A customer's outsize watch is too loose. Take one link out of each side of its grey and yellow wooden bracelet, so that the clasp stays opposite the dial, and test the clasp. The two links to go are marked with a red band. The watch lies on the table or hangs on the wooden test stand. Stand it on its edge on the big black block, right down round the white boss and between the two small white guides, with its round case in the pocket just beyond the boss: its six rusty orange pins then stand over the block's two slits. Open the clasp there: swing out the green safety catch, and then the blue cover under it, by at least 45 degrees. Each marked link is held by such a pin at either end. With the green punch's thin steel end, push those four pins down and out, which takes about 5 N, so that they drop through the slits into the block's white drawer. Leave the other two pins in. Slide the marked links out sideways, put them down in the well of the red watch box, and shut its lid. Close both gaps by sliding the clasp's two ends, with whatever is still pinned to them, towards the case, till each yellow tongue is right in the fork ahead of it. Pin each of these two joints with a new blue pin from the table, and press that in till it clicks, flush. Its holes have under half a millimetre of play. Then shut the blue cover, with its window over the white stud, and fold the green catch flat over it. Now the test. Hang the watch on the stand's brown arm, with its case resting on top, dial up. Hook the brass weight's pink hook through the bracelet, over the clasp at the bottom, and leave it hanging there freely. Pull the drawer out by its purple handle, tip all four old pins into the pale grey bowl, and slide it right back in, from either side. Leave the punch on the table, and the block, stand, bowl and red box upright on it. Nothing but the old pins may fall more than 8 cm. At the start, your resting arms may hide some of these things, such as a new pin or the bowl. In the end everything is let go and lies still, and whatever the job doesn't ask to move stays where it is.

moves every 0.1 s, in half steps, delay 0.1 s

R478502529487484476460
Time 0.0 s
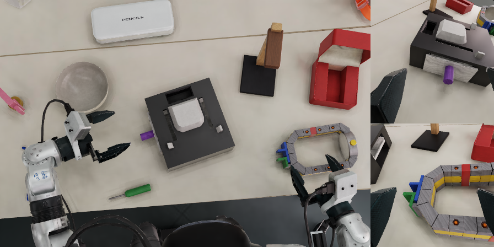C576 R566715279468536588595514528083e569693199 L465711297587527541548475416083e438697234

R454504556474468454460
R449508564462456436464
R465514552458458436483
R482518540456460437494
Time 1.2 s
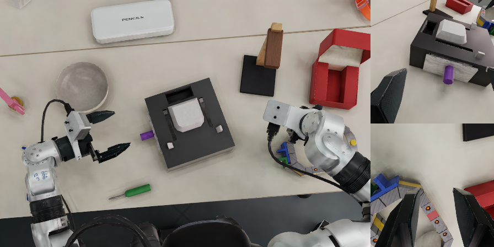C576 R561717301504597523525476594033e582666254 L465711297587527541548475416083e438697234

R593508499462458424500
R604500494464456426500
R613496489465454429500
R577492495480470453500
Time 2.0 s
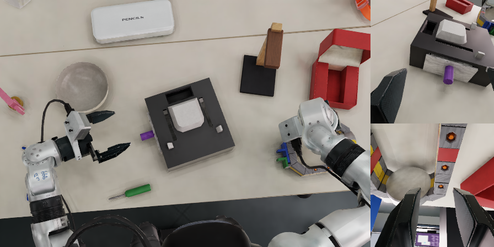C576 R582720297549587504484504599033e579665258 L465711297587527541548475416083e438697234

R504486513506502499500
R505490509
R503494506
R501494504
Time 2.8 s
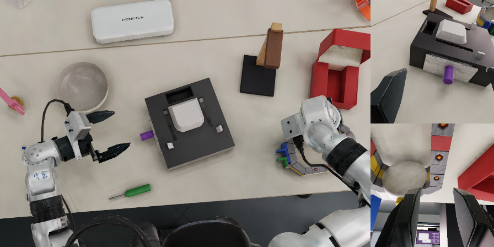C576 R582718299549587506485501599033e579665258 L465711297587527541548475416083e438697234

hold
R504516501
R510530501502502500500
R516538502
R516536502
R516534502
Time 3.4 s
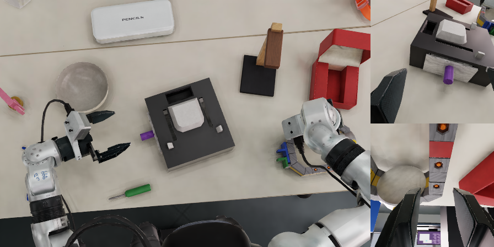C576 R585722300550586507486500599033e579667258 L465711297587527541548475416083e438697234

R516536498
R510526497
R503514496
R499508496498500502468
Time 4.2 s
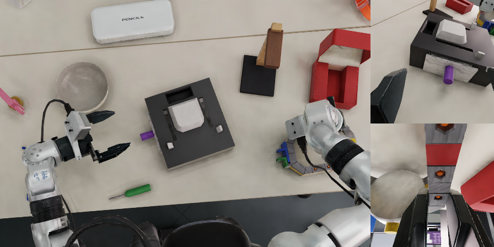C576 R587726300550586508486499599016e579668258 L465711297587527541548475416083e438697234

R497506495498500502486
R497488495
R497470495
R499444496
R502422502
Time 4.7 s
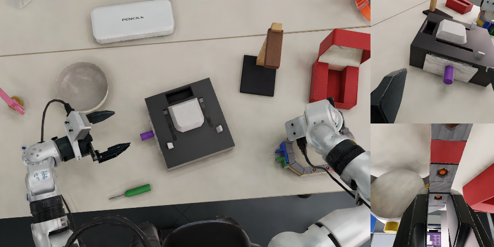C576 R586723299549587506486501599016e579666258 L465711297587527541548475416083e438697234

R502444502e503466492
R502472502e498478498
R505492497
R509498493
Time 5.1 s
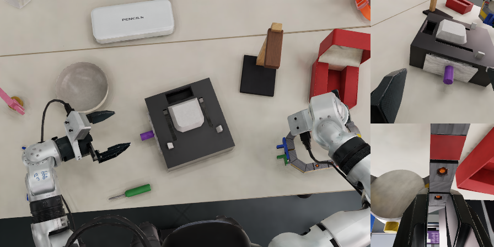C576 R586717300549587507485501599016e580662257 L465711297587527541548475416083e438697234

R506492499
R504492501
R504494503
R502496500
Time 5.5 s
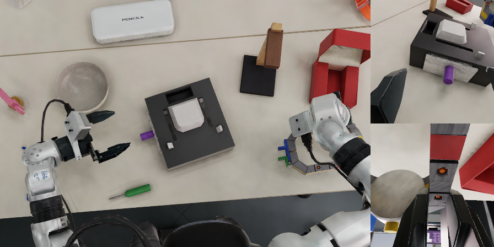C576 R586716300549587507486500599016e580662257 L465711297587527541548475416083e438697234

hold
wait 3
R471486504498472502490
R440476508498446502490
R416470511496424501490
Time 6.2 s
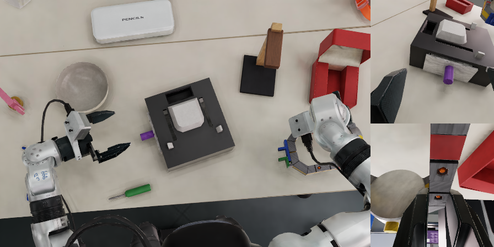C576 R583714300547587512475501597016e580661256 L465711297587527541548475416083e438697234

R407470513496418501490
R403470513496418501490
R399472512496418501490
R393474513498418502490
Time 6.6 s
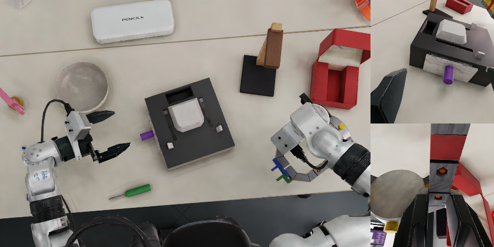C576 R567709302536589529433503574016e580658255 L465711297587527541548475416083e438697234

R385476514498416502490
R379478514496418501490
R377480511496422501490
R378482509496430501490
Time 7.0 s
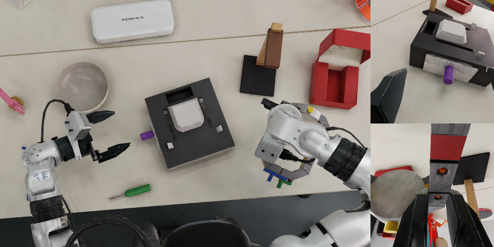C576 R546704304518590541406503534016e576658261 L465711297587527541548475416083e438697234

R378484509495434503490
R376486509495440503490
R378488509495446503490
R376490509495454503490
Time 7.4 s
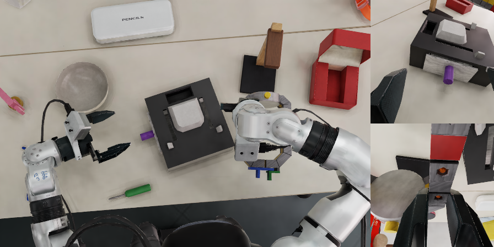C576 R524702306501591542400503496016e565658270 L465711297587527541548475416083e438697234

R379490512497460504490
R379494512498468502490
R383500512498472502490
R387508513500480502490
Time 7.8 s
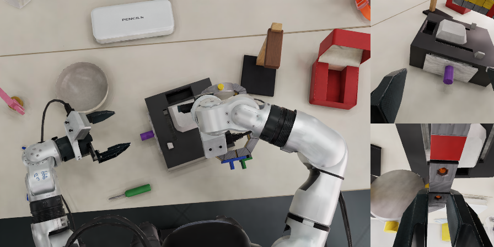C576 R502702307490592538404500473016e549658276 L465711297587527541548475416083e438697234

R395514518502488500490
R433524515502494500490
R472530514
R498520512
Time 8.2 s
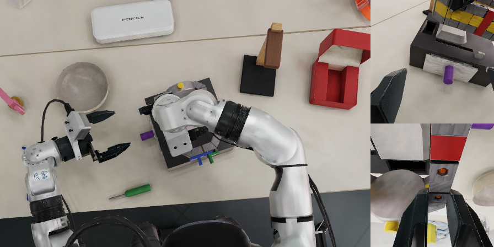C576 R489706309487592538405500468016e535660277 L465711297587527541548475416083e438697234

R494512499
R494502499
R494502499
R494502497
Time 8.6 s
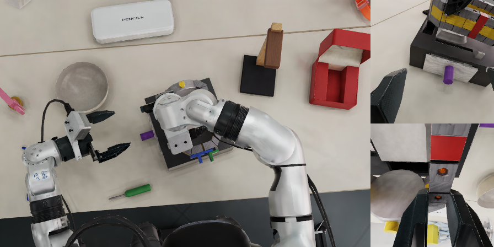C576 R488707309487592538405500468016e535661278 L465711297587527541548475416083e438697234

R496502497
R496500497
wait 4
R496508501
R493514505
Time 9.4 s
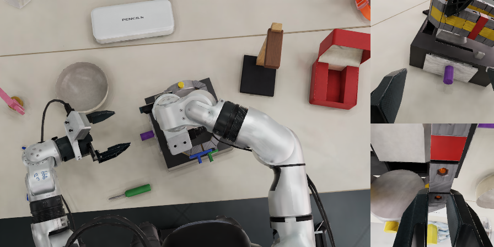C576 R488708309487592538406500467016e535661278 L465711297587527541548475416083e438697234

R497524506
R501530506
R501532504
R499528506
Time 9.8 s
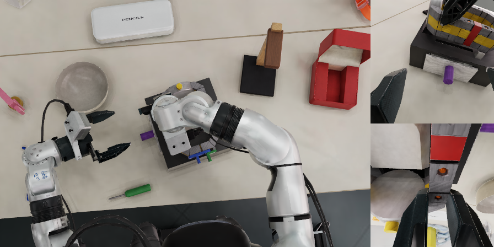C576 R487712310487591538406500467016e534663277 L465711297587527541548475416083e438697234

R501520504
R502514500
R502504500
hold
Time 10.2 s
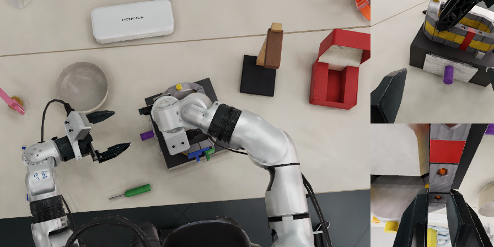C576 R487714310487591538406500467016e533664277 L465711297587527541548475416083e438697234

R502504500500502500514
R502504498500502500512
R500502498500502500508
R502502498
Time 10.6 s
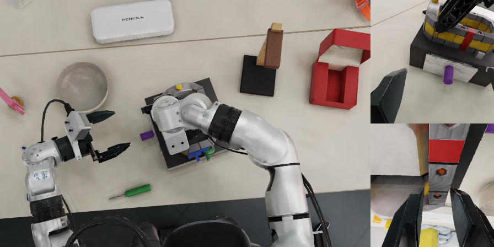C576 R487714310487591539405500468027e533665278 L465711297587527541548475416083e438697234

hold
hold
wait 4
R503484494
R504468486
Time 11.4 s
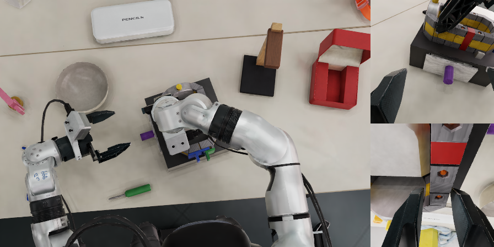C576 R488714310488591539405501468027e534664278 L465711297587527541548475416083e438697234

R503448478
R500434472
R539434497498496502487
R577440525496496501487
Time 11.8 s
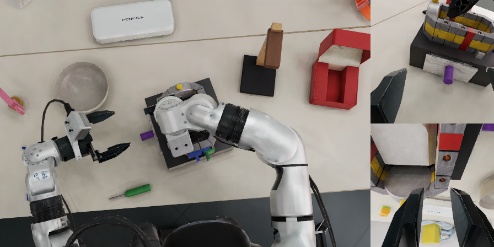C576 R491705308489591539405501469021e539660277 L465711297587527541548475416083e438697234

R608444539496496501493
R606446533494494503500
R614450510494496501500
R613456487492494501500
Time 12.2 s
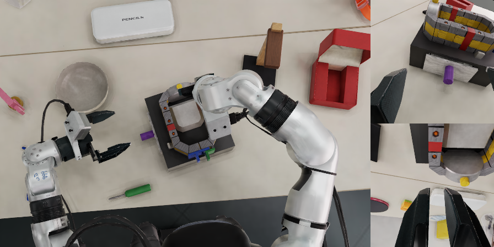C576 R513696316490592537404502471014e553655275 L465711297587527541548475416083e438697234

R568486431492492501500
R519514390492490501500
R466538364492492501500
R442548367494494501500
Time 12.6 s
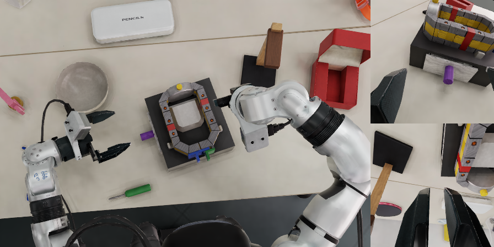C576 R523696302490593534405501469014e564653270 L465711297587527541548475416083e438697234

R427552373
R427554383496502501500
R450536424
R482516469
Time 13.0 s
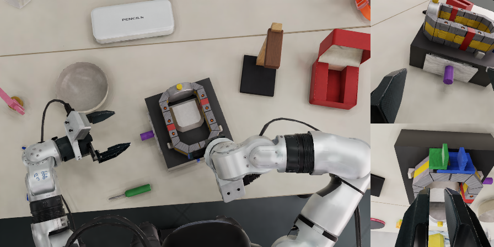C576 R510704281488594531406499466014e562655271 L465711297587527541548475416083e438697234

hold
hold
hold
hold
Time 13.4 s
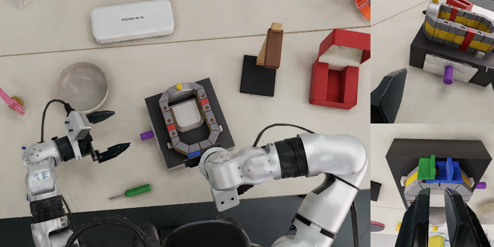C576 R510704281489594532405499468014e561656273 L465711297587527541548475416083e438697234

hold
hold
hold
R502512500500498500500
R504522503500496500500
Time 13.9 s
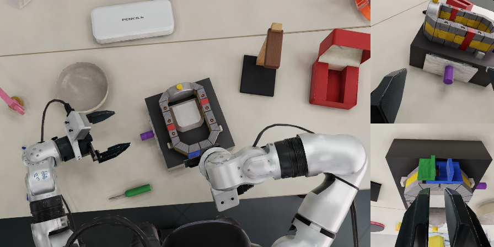C576 R510705281489594532405500468014e561657273 L465711297587527541548475416083e438697234

R504528503502494500500
R504528501504494501500
R502532500e500504500
R500536500e495506503
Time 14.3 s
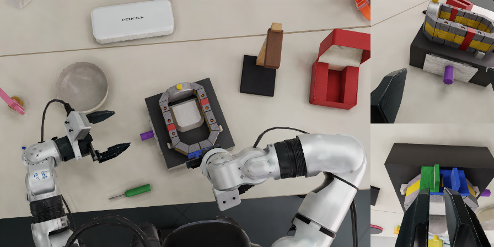C576 R511711281488594532406500466014e561659273 L465711297587527541548475416083e438697234

R500524502
R498510502
R498502500500498500495
R498500500500498500495
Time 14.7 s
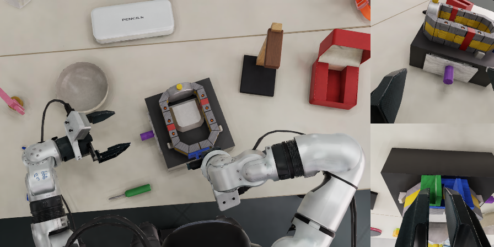C576 R511714281488594533406500466011e561659273 L465711297587527541548475416083e438697234

R498500498500498502494
R498498498500498502495
hold
hold
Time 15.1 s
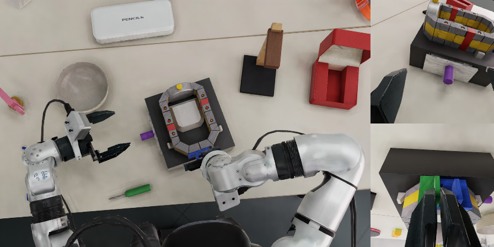C576 R511714281488594532406500465004e561659273 L465711297587527541548475416083e438697234

hold
R504500499500474500504
R506500497500448500500
R509500495500430498500
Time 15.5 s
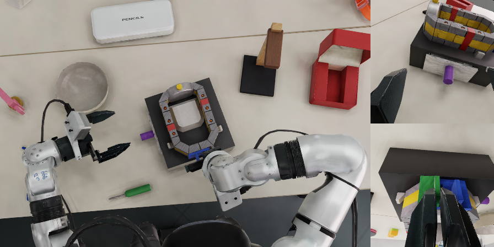C576 R512714281483594530411499454005e563658272 L465711297587527541548475416083e438697234

R509500495501424496500
R510500497503424496500
R512500500502424498500
R514500502502426498500e513516496
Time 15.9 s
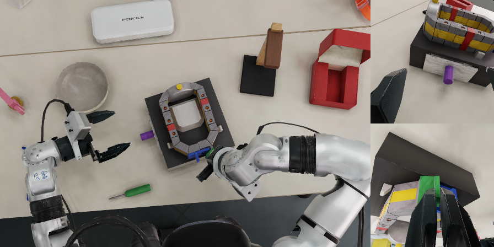C576 R513714280472594520441499419005e566657270 L465711297587527541548475416083e438697234

R514500504502426498500e510526499
R513498508502426498500
R513498510502426498500
R512498512502426498500
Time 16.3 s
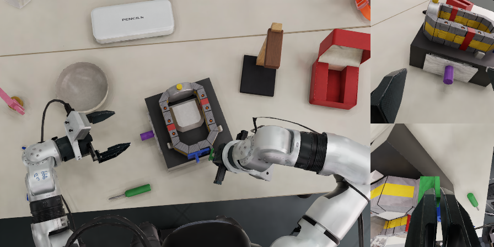C576 R515714280465594504482498402005e568658268 L465711297587527541548475416083e438697234

R510500514504426499500
R507500511506452499500
R506504503502478502500
R505516495496496501500
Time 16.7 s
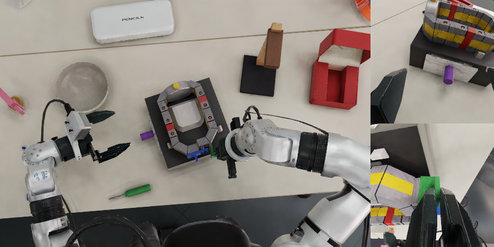C576 R517713281466594495514500401004e568652267 L465711297587527541548475416083e438697234

R500504500
R500502502500500500514
R498500502500500500510
R498500502500500500505
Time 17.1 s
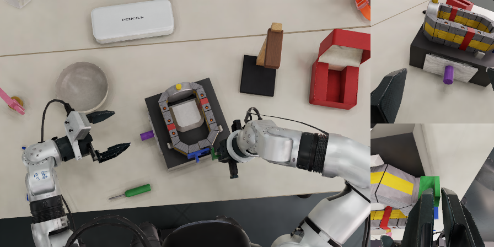C576 R517714281466594495514500401015e568652267 L465711297587527541548475416083e438697234

hold
hold
hold
R500488500
R500474500
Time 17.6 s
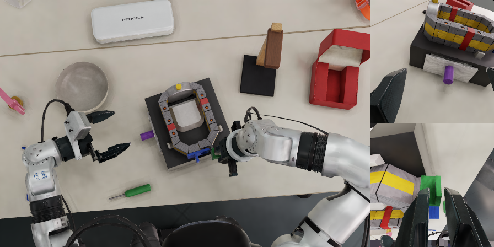C576 R517713281466594495515499401015e568652267 L465711297587527541548475416083e438697234

R500458500
R500448500
R490464497494534497500e484466496
R482484498491566493500e468472510
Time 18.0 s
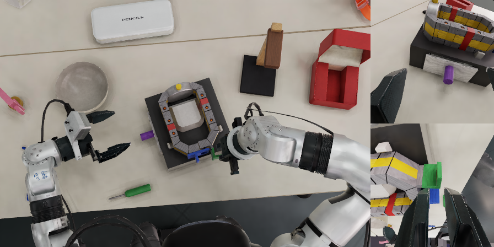C576 R516705283466594498511502401015e566648266 L465711297587527541548475416083e438697234

R481500493486588488500
R484506488484594488500
R479498489486594488500
R479500489483594490500
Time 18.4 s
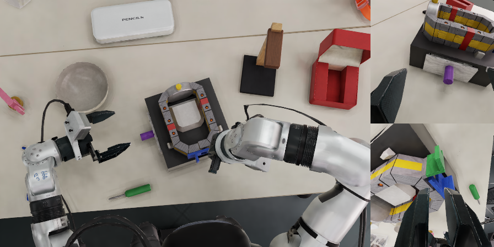C576 R512706282475596510460499408015e559644268 L465711297587527541548475416083e438697234

R479500491485596490500
R481502493485598490500
R481502493485600490500e462496509
R481502493485600490500e462502511
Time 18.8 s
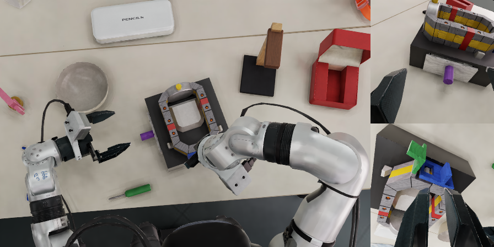C576 R507705282488598516418499443015e551640269 L465711297587527541548475416083e438697234

R487502494489566492500
R495500495494532497500
R500496498498510500500
R500496498
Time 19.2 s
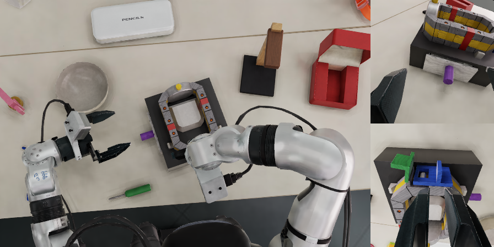C576 R506706281495599514405500468015e548640270 L465711297587527541548475416083e438697234

R500496498
R498496498
hold
hold
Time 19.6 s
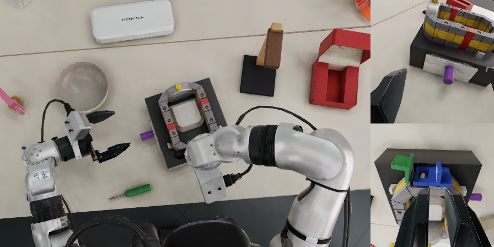C576 R506706281496599514405500468015e548640270 L465711297587527541548475416083e438697234

hold
hold
R499518496500504500500
R497536492500506500500
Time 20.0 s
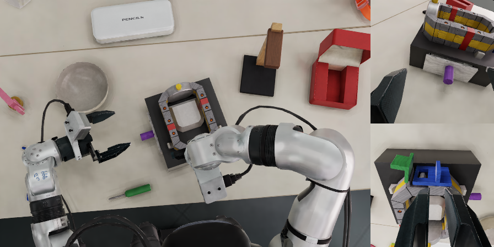C576 R505706281496599514405500469015e547641270 L465711297587527541548475416083e438697234

R499548492
R503548496
R502530500
R502516500
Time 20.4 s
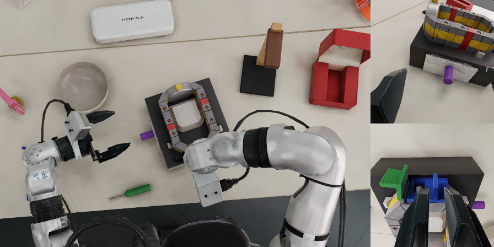C576 R505713280496599513404500472015e546643272 L465711297587527541548475416083e438697234

R502508500500498500495
R502506498500498500495
R502506498500498498493
R504506499500498498495
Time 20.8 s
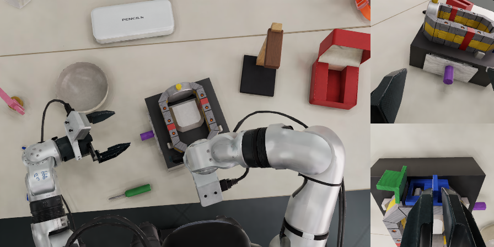C576 R505713280495599513404499472005e546643272 L465711297587527541548475416083e438697234

R502506498
R502504498
R502504498
R501504496498522500504
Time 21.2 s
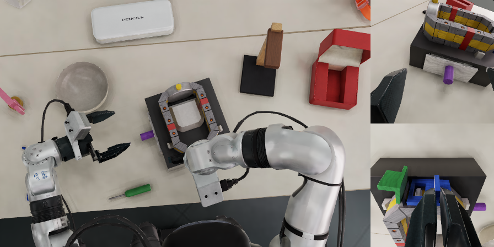C576 R505713280496599514404500471005e545643272 L465711297587527541548475416083e438697234

R497504494498544500500
R495504493498562500500
R495504493498566500500
R495504493498568500500e481514509
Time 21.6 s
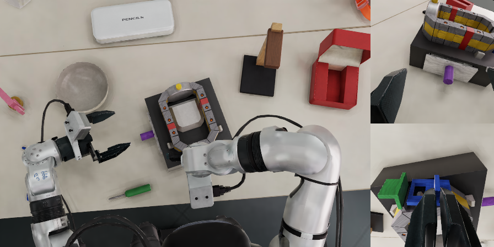C576 R504713279500599515400500499005e543643272 L465711297587527541548475416083e438697234

R495504495498568500500e479518509
R493504495498568502500
R492504497500568502500
R492504497500568502500
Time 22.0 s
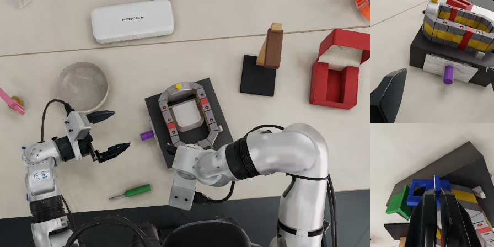C576 R503713278506599514407500537005e539645273 L465711297587527541548475416083e438697234

R490504499500568502500
R494504499498544502500
R498504502500522502500
R500504502500506502500
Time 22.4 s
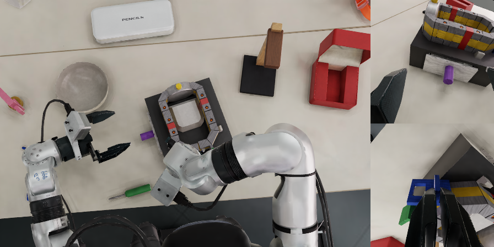C576 R502713277509599511421500561005e535647274 L465711297587527541548475416083e438697234

R500504502
R500504500500504500514
R500504500500504500509
hold
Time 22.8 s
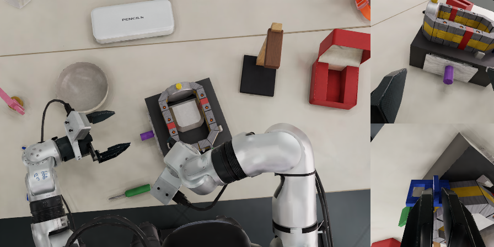C576 R502713278509599512422499562015e535647274 L465711297587527541548475416083e438697234

hold
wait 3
R498486500
R498474500
R500458500
